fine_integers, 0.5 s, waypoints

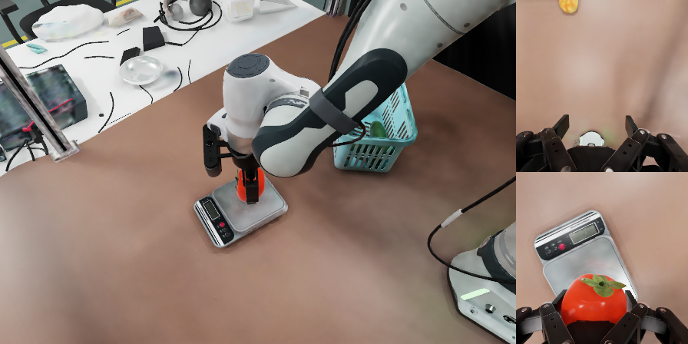R 499 -282 71, 0 0 -100, 81 -58 0, 88. L 496 547 479, -10 -2 -99, 19 -98 0, 88. Camera 149 2 739, 45 -40 -80, -66 -75 0
49876,-28231,7080,27917,14400,-26,8792,49617,54691,47887,31103,2903,-1573,8840

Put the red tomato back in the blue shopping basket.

49691,-28306,7473,27874,14399,7,8840,49618,54690,47890,31103,2903,-1572,8840
